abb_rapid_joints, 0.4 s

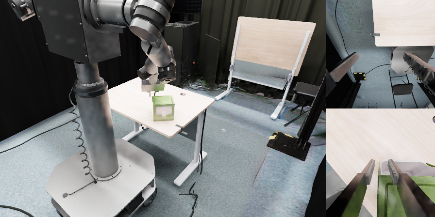R joints 141 -107 -30 33 57 -24 -144, 435 -22 127, 35 36 -86, 72 -69 0, 24. L joints -109 -65 124 -116 -35 117 -44, 350 455 310, -3 1 -100, -2 -100 -1, 78. Camera -523 -865 774, 68 53 -51, 62 -79 1
T_ROB_R: MoveAbsJ [141.3,-107.4,-29.6,33.3,57.0,-24.4,-143.6], vmax, fine, tool0;
T_ROB_R: g_MoveTo 24.1;
T_ROB_L: MoveAbsJ [-109.0,-64.8,123.8,-116.3,-35.0,116.6,-44.1], vmax, fine, tool0;
T_ROB_L: g_MoveTo 77.6;

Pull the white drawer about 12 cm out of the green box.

T_ROB_R: MoveAbsJ [141.3,-108.2,-30.2,32.0,60.5,-24.7,-146.2], vmax, fine, tool0;
T_ROB_R: g_MoveTo 18.8;
